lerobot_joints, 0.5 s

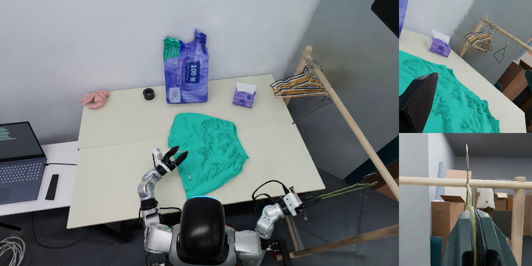R joints 6 -10 -32 -47 -6 26 -41, 170 -400 256, 27 -87 41, -96 -28 4, 5. L joints -24 16 22 -5 -45 47 -39, 368 113 176, 73 -67 18, -62 -51 60, 82. Camera -93 5 1058, 53 3 -85, 6 -100 0
{"right_j1.pos": 6.4, "right_j2.pos": -9.7, "right_j3.pos": -31.9, "right_j4.pos": -47.1, "right_j5.pos": -6.0, "right_j6.pos": 25.5, "right_j7.pos": -40.5, "right_grip.pos": 6, "left_j1.pos": -24.0, "left_j2.pos": 16.1, "left_j3.pos": 22.3, "left_j4.pos": -4.8, "left_j5.pos": -44.5, "left_j6.pos": 47.2, "left_j7.pos": -39.3, "left_grip.pos": 100}

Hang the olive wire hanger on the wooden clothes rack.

{"right_j1.pos": -1.6, "right_j2.pos": -18.3, "right_j3.pos": -39.5, "right_j4.pos": -18.5, "right_j5.pos": -2.9, "right_j6.pos": 7.1, "right_j7.pos": -39.1, "right_grip.pos": 0, "left_j1.pos": -24.0, "left_j2.pos": 16.1, "left_j3.pos": 22.3, "left_j4.pos": -4.8, "left_j5.pos": -44.5, "left_j6.pos": 47.2, "left_j7.pos": -39.3, "left_grip.pos": 100}
